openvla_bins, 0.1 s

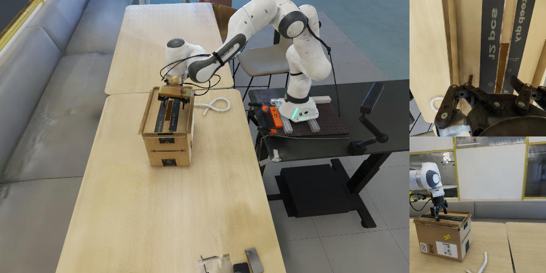R -151 -143 1264, -11 66 74, -99 -8 -7, 88. Camera 1104, 0 -67 -74

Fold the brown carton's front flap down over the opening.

127 130 129 128 128 129 255
